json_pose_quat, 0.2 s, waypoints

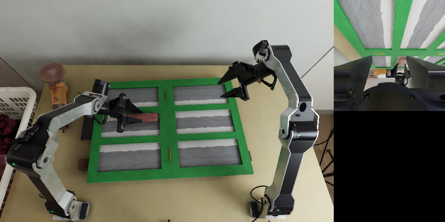R 428 -211 153, -4 70 -71, -100 -5 0, 60. L 347 121 72, 4 -82 -57, 100 5 -1, 38. Camera -1 15 810, 45 -1 -89, 0 -100 1
{"right": {"position": [0.428, -0.211, 0.153], "rotation": [0.263, -0.672, 0.635, 0.275], "gripper": 0.060}, "left": {"position": [0.347, 0.121, 0.072], "rotation": [0.333, 0.609, 0.644, -0.322], "gripper": 0.038}}

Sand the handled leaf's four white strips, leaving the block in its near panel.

{"left": {"position": [0.348, 0.120, 0.086], "rotation": [0.334, 0.611, 0.642, -0.320], "gripper": 0.000}}
